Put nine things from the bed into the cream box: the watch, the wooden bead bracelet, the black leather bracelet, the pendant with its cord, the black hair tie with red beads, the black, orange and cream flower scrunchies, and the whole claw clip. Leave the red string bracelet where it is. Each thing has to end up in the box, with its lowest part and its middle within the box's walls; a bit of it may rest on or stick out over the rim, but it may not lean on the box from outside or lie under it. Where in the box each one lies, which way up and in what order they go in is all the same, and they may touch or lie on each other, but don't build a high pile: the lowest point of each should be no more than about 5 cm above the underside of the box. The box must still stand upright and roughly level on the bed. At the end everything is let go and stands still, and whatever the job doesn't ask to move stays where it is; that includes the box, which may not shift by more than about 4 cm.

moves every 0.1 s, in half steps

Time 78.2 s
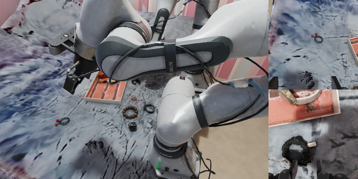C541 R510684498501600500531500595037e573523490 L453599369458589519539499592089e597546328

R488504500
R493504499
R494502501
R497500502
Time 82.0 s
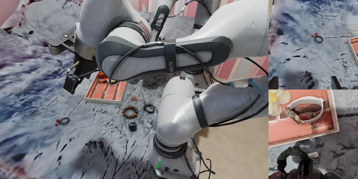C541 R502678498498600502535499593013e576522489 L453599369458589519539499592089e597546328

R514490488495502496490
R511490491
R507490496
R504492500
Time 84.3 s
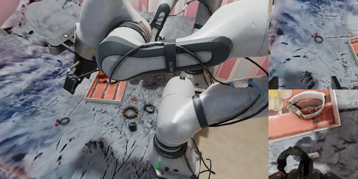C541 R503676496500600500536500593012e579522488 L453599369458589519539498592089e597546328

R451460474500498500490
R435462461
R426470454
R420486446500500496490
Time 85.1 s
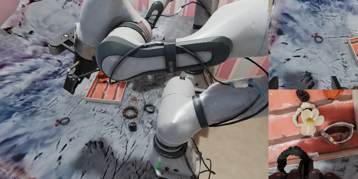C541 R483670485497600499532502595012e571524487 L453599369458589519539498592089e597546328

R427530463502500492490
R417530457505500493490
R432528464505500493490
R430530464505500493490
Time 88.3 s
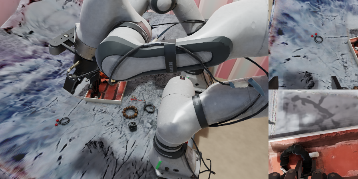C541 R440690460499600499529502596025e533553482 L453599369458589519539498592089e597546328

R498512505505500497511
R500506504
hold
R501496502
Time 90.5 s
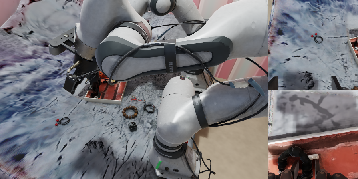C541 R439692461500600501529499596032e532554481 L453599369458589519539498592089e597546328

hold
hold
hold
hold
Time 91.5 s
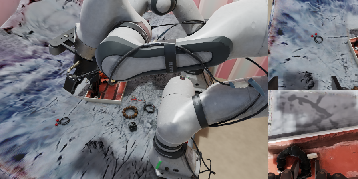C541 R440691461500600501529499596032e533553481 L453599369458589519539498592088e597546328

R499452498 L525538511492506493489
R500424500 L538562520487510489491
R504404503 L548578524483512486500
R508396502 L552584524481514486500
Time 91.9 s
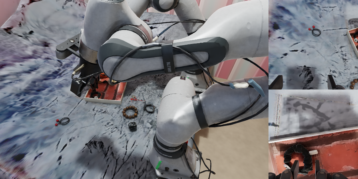C541 R438682461499600501529499596032e536549482 L457606371464592516543501590077e597546327

R525404516499500498540 L554586523481514486500
R542418530497500499540 L554586523481514486500
R556428542496500497540 L554588523480514484500
R550450536496500497540 L541568516484510488500
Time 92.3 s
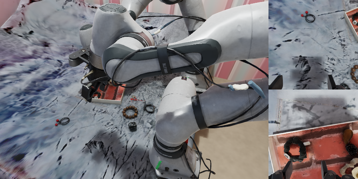C541 R442669466499600502530499595058e543541483 L465618375472595511550505586077e596546326

R556460542496500497536 L541568516486508487500
R562468546496498497527 L542570518485508485500
R570470552496498497518 L548580521484510484500
R558476543496498500509 L540566519486508487500
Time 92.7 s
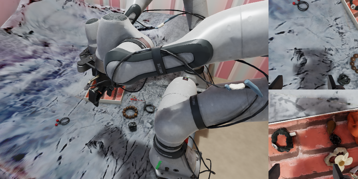C541 R450665474501600502530498595089e550535486 L471628377478597505556508583077e593543325

R557476546 L541570521485508485500
R557476549 L543572524487508484500
R559476557495498503500 L547580527486510483500
R546480545496500505500 L539568524490508487500
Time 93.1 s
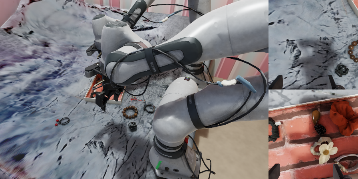C541 R459662482503600502530497595089e557531488 L477637379486599499561509579077e588539325

R546480550496500505500 L538572527490508487500
R547480552497500506500 L539576529490508487500
R554480559495498507500 L544584530490510485500
R541482548495498507500 L535572522491510489500e490472602
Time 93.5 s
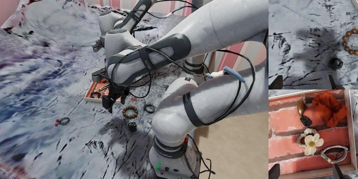C541 R468660490503600502530498595089e564527489 L484646384494600494565508576077e583534330

R543480552495500507500 L533574518490512487500e488476605
R544478555497500506500 L529574511489514488500e468470591
R550476561498500508500 L531578515488516486500
R539478549498498508500 L528566517493512488500
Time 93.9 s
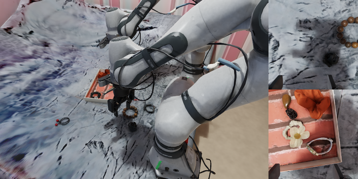C541 R476658499503600502530497595089e571524490 L490656386500599488570509571077e580530342

R540476551496498509500 L532572521493512483500
R543476552496498509500 L537576525494512481500
R547476561496500509500 L543582531493514479500
R535478551498500508500 L534568532495510482500
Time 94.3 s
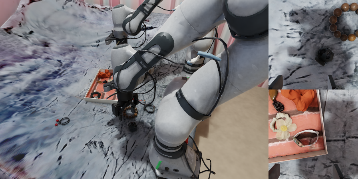C541 R484656507503600501530498595089e579522490 L495666387506598483575507565077e568524348

R538476552498500508500 L531566531495508482500
R539476554498498508500 L528564530496506484500
R546474562498498508500 L529566527494508485500
R535478551497498506500 L522556522495506487500
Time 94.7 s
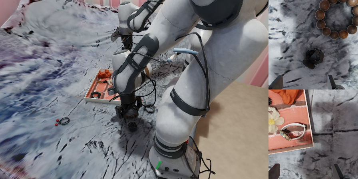C541 R492654516503600501530498595089e585520490 L500674390513597479579503561077e555521355

R539476554497500506500 L518550520497504490500
R543474556497500506500 L512546518498502492500
R549472564497498506500 L510546515497500495500
R541474553498498505500 L507538512
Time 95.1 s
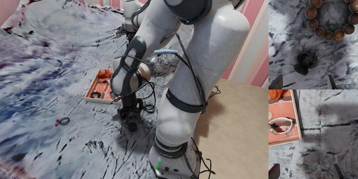C541 R499652524502600501530499595089e591520490 L503680392516596477580501560077e543520359

R544472555 L504526511
R547472556 L501516511
R555470566 L497508506
R544474558 L494504506
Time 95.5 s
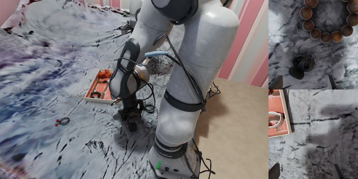C541 R507650532501600500531500595089e597519489 L504682393518596477580499560077e538520361

R547472563 L493504504
R550472566 L494504501
R557470574 L498504501
R546474562
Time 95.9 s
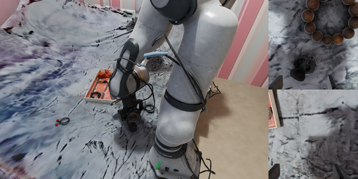C541 R515648540501600499531500595089e602519488 L503682393517596477580500560077e537520361

R545474560
R540474556
R539476554
R535478551
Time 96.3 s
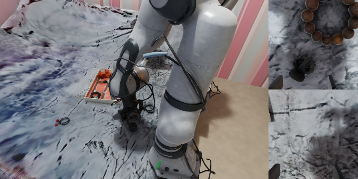C541 R522646547500600499531500595089e606520488 L503682393517596477580500560077e537520361

R525480541
R519482535
R515482531
R514484529
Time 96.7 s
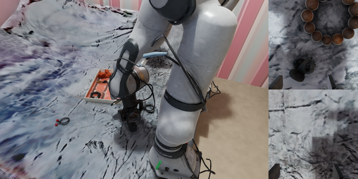C541 R525645550500600499531501595089e607520487 L503682393517596477580500560077e537520361

R515484531
R515484531
R513482532
R512482530
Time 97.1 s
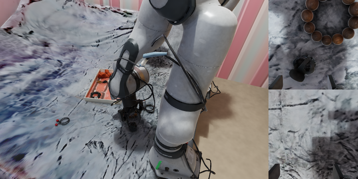C541 R527645553500600499531501595089e608520487 L503682393517596477580500560077e537520361

R507484526
R505484522
R502486520
R501486518
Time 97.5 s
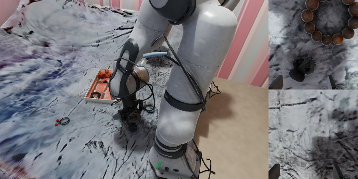C541 R528644554500600499530501595089e608520487 L503682393517596477580500560077e537520361

R500486516
R500486516
R499486514
R498488513
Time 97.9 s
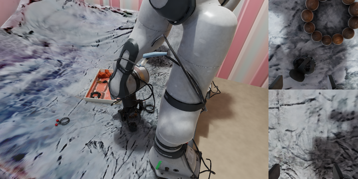C541 R528643555500600500530500596089e609520487 L503682393517596477580500560077e537520361

R495492507
R495498503
R496502500
R497504499
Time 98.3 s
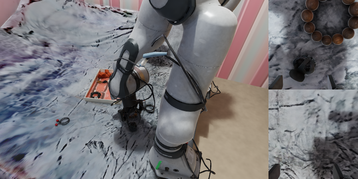C541 R528642556499600500529500596089e609520487 L503682393517596477580500560077e537520361

R497504499
R497504499
R497504499
R497504499
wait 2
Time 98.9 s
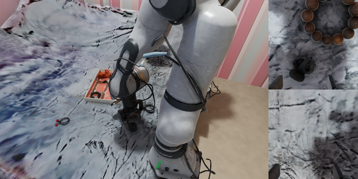C541 R528642555500600500529500596089e609520487 L503682393517596477580500560077e537520361

hold
hold
hold
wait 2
L495512491499502498500
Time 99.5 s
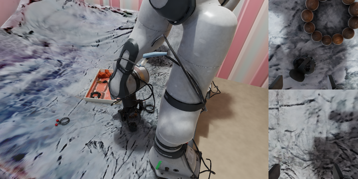C541 R528643556500600500529500596089e609520487 L503682393517596477580500560077e536520361

L490526483
L491540484
L500552488
L510552497502496492500
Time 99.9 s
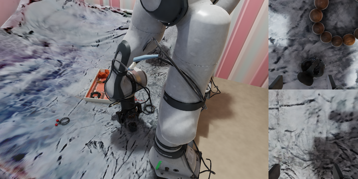C541 R528643556500600500529500596089e609520487 L500685390513596475582504558077e530521362

L516548505504494491500
L516538507504494491500
L512528509503494494500
L508520510503496494500
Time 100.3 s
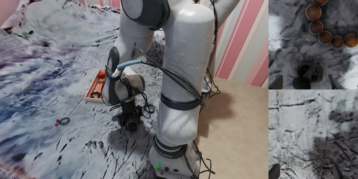C541 R528643556500600500529500596089e609520487 L502690390515596475581502558077e521522362

L505514509502496495500
L502510508503496496487
L502508508503496496486
L501508506503496496476
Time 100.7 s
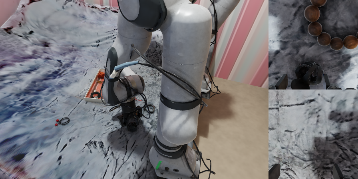C541 R528643556500600500529500596089e609520487 L502690390516596476581501558064e519523362

L503510505503496496486
L503508505501496497460
L504506503501498497460
L502504503501500497460
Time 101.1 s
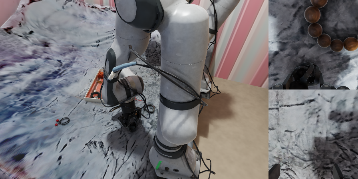C541 R528643556500600500529500596089e609520487 L502691391517596476580500559048e517523362

L502504503502500499460
L502496503502500499460
L502488503502500499460
L501470506
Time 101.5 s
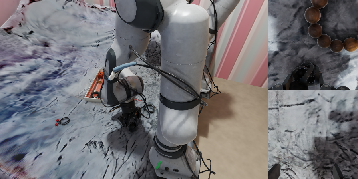C541 R528643556500600500529500596089e609520487 L502691391517596477580500560048e517523362

L499454507
L491438512
L481424515496506505490
L483436510494508506490
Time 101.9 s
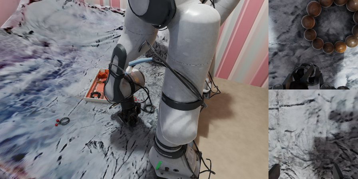C541 R528643556500600500529500596089e609520487 L502687394520596479578497562048e525521362

L489452504496508505490
L500470496497508502490
L506480490497506499490
L509486491497506499490
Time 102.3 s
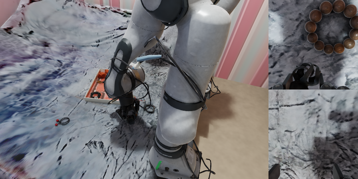C541 R528643556500600500529500596089e609520487 L500682396518596478579499561048e532520362

L509486491497506499490
L505488493
L503490494
L502494495
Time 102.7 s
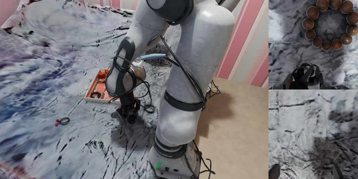C541 R528643556500600500529500596089e609520487 L501681396518596477580499559048e535520362

L502498495
L502502495
L501504497
hold
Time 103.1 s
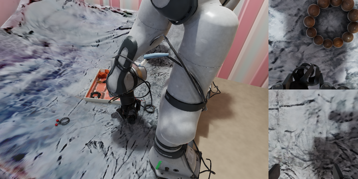C541 R528643556500600500529500596089e609520487 L501680395517596476581500559048e537520362

hold
hold
hold
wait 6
L497502504
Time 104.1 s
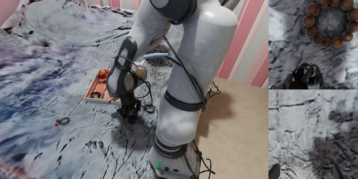C541 R528643556500600500529500596089e609520487 L501681395518596476581500559048e537520362

L497500502
hold
hold
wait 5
L493486516501496502490
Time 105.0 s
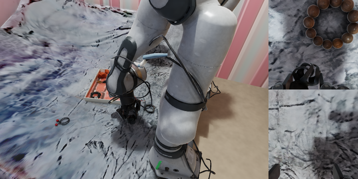C541 R528643556500600500529500596089e609520487 L501681395517596477580500559048e536520362

L489474534502494503490
L480470559503490505490
L478468576504488507490
L480470584502486508490
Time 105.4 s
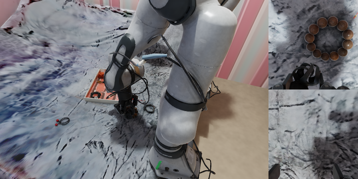C541 R528643556500600500529500596089e609520487 L496677403515597481578500562048e536520362

L485478588501486506490
L487486592500486504490
L486490595502486503490
L492496573500488500490
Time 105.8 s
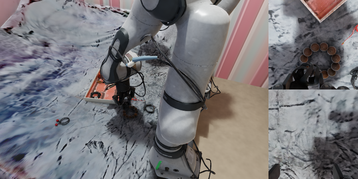C541 R528643556500600500529500596089e609520487 L491674416510598484575503566048e531521363

L492498576502486499490
L489500579503486501490
L483500589502484503490
L491500574501488502490
